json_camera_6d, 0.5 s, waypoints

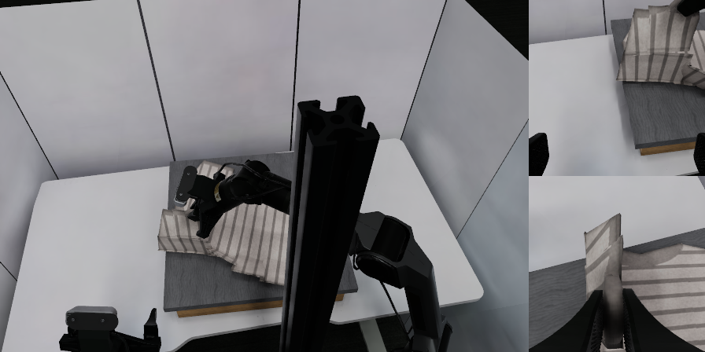R -151 80 947, -59 33 74, 19 -84 51, 12. L -256 254 792, 1 -36 93, 100 3 0, 99. Camera 1049, 0 -66 -75
{"right": {"position": [-0.151, 0.080, 0.947], "rotation": [-0.789, -0.439, -0.430, 0.185, -0.837, 0.514], "gripper": 0.012}, "left": {"position": [-0.256, 0.254, 0.792], "rotation": [0.030, -0.932, -0.360, 0.999, 0.032, 0.001], "gripper": 0.099}}

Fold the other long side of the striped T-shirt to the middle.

{"right": {"position": [-0.137, 0.038, 1.009], "rotation": [-0.784, -0.473, -0.401, 0.246, -0.831, 0.499], "gripper": 0.000}, "left": {"position": [-0.255, 0.254, 0.792], "rotation": [0.030, -0.932, -0.360, 0.999, 0.032, 0.000], "gripper": 0.099}}
